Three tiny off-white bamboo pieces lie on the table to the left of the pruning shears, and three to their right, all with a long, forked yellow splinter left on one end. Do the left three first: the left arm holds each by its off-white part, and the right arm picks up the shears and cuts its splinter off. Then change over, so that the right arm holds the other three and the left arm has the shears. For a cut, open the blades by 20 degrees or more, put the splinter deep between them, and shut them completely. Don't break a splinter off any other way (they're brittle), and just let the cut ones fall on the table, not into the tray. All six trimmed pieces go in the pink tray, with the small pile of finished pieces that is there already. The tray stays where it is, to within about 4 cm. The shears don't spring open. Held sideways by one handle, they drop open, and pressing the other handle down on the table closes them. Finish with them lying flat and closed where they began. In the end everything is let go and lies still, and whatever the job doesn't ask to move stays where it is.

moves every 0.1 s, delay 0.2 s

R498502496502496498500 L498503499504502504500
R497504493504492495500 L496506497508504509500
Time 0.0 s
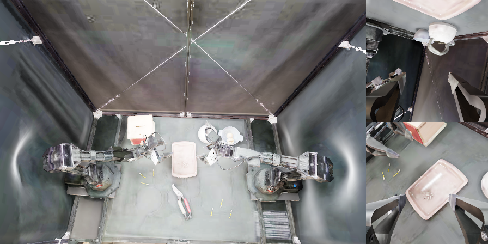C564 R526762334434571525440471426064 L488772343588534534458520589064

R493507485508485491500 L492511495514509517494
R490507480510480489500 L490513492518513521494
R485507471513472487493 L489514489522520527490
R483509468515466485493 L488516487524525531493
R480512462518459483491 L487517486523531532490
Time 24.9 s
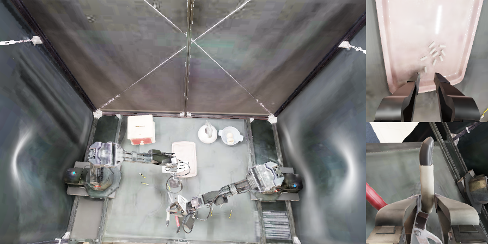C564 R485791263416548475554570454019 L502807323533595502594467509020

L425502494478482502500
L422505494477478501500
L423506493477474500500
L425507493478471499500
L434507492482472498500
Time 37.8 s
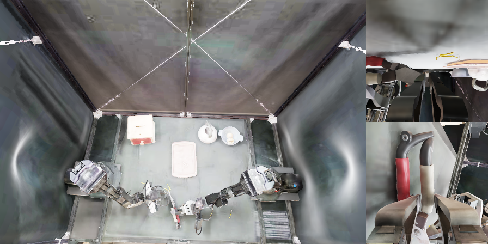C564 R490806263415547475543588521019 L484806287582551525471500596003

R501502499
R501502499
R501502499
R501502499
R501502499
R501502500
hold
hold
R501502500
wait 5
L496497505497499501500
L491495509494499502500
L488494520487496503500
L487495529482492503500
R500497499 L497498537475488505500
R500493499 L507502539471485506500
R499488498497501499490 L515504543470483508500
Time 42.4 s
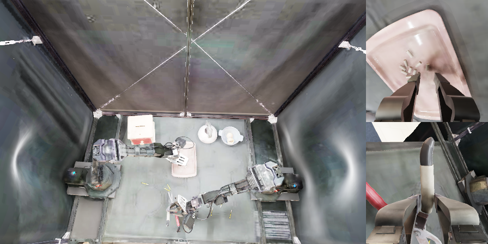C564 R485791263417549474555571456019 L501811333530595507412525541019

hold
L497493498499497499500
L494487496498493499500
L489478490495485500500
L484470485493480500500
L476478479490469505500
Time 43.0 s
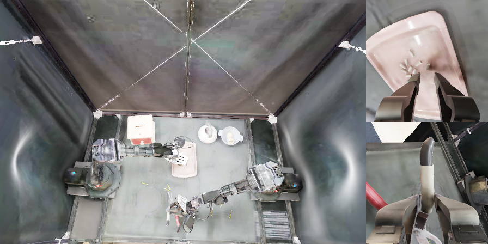C564 R485791263417549474555571456019 L500810333530595507409526533019

L470489473488460510500
L465498469489453515500
L463502468490451518500
L462503468495451519500
L461504469498451521500
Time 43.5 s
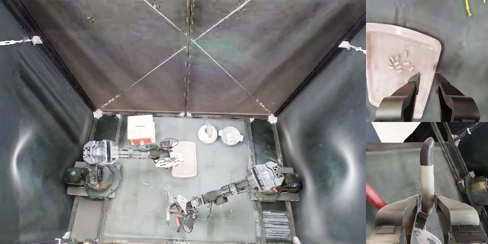C564 R485791263416549474555571456019 L490804324514599504406515469019

L461505469503453522500
L462507471507455522500
L467507475510463519500
L472505478511470517500
L479503483510479513500
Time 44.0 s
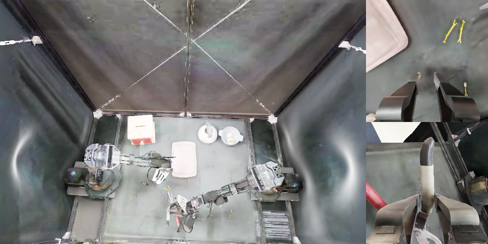C564 R485791263416549474555571456019 L475806312483598504457496410019

L483503487508485510500
L489502492505493506500
L493502496502498504500
L496501498
L496501498
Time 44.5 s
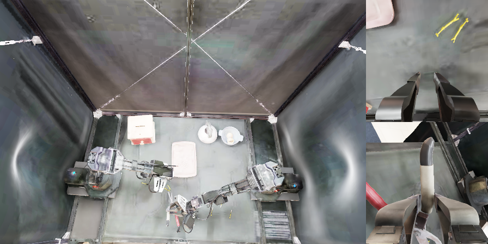C564 R485791263416549474555571456019 L469807307468594507485503401019

L496501498
L496502498
L496501498
L497501498
L498500498
L498501499
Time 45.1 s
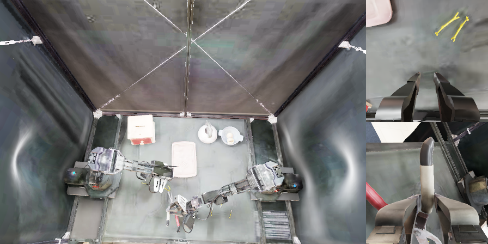C564 R485791263416549474555571456019 L468807307467594508485503401019

L498501500
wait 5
L490502497500501503500
L482504494500503506500
L471506490501505509500
L463508486501507511500
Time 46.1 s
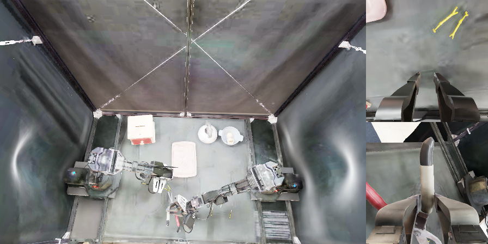C564 R485791263416549474555571456019 L466808306464593508484503401019

L469511489501506510500
L477514492500505508500
L488512497500502504500
L495508499
L499505500
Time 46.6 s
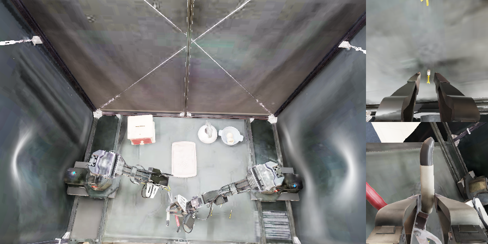C564 R485791263416549474555571456019 L454812301453587513476501403019

L499504500
L499503500500500500495
L500502500500500500495
L499501500500500500492
L500501500500500500493
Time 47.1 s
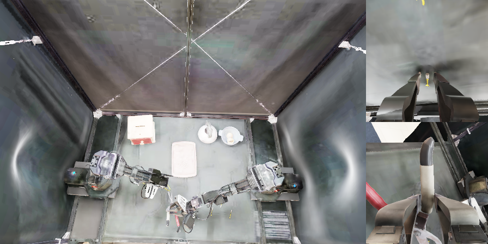C564 R485791263416549474555571456019 L453814301453587513475501403017

L500501500500500500494
L500501500500500500495
L500500500500500500495
hold
hold
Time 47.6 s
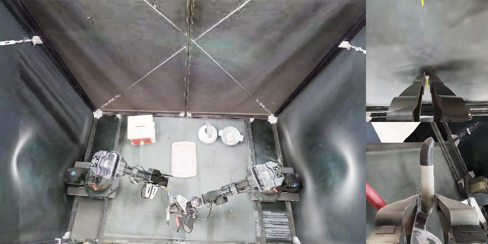C564 R485791263416549474555571456019 L453814301453587513475501403003

hold
L500500500500500500506
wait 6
R500504499 L500492500496502496500
R500507499 L501485499493503491500
R501513499 L504474499487507481500
R502519498 L508468500483510474500
R503522498503499498490 L511475500482516470500
R505522498505498498490 L513484500482520468500
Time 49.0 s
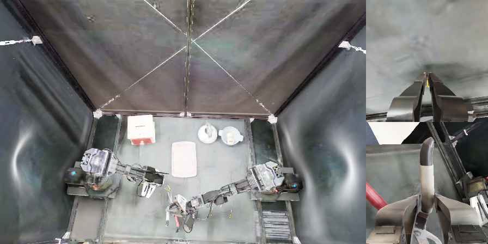C564 R484790263415546474553571454019 L453809300465593507467495406003

R506520498506497498490 L515494499486524467500
R506518497506496499490 L516498501490526466500
R506517496506496499490 L517500501497527467500
R507517496506496499490 L517499502503527467500
R507517496506496499490 L517499502509528469500
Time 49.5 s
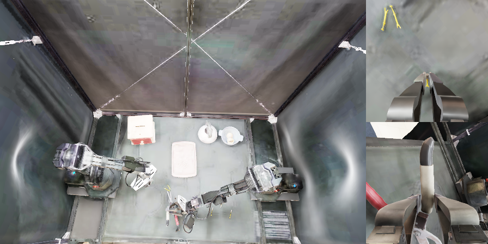C564 R484793264415547475553575460019 L458804299510599489431499428003

R507517495505496499490 L517499503513529470500
R507517495505496499490 L517500502519530472500
R508518495506496498490 L517500501523529474500
R507517494505497498490 L517499500528530477500
R506516495503498497490 L516499501532530478500
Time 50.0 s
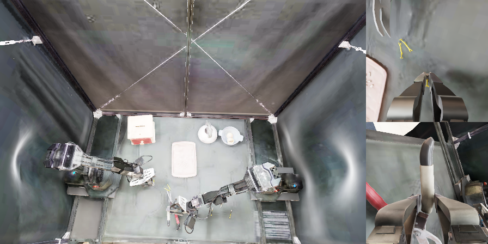C564 R485794264415546475552579467019 L464805299547588492414543472003

R506514495502498497490 L516499502537531482500
R506514495502498497490 L514501503539528485500
R505514496501498497490 L513502504542526488500
R505511496 L514501503545526489500
R503507497 L514501502547525492500
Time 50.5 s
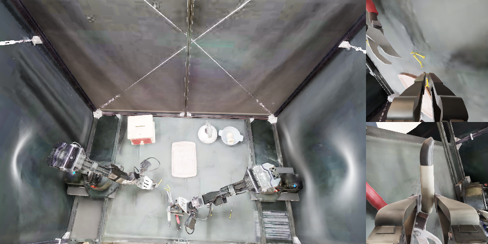C564 R485796264415547475553579470019 L470805298569572504433561543003

R501503498 L515502501547523494500
R501502500 L518504498540518496500
L522505493533514497500
L522505491524509497500
L520505490518507497500
